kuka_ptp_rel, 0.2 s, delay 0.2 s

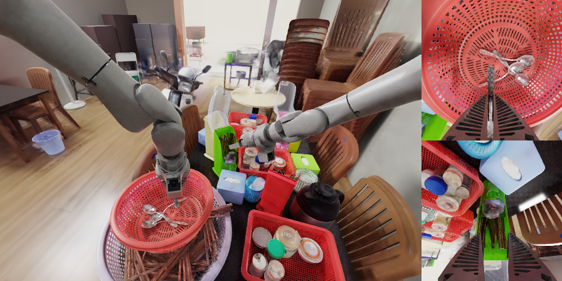R joints 65 -33 -152 -98 -59 -5 8, 702 -93 254, 63 38 -68, -51 86 1, 53. L joints -83 23 152 -128 -5 11 -41, 459 158 232, 26 11 -96, -24 97 4, 8. Base. Camera 53 25 746, 81 1 -58, 1 -100 1

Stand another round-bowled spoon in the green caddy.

R: PTP_REL {A1 0.89, A2 -0.54, A3 -0.26, A4 -0.81, A5 -0.11, A6 0.13, A7 0.10}
R: GRIP(55.1)
L: PTP_REL {A1 -0.66, A2 0.26, A3 -0.09, A4 -0.11, A5 -0.14, A6 -0.43, A7 -0.21}
L: GRIP(0.0)
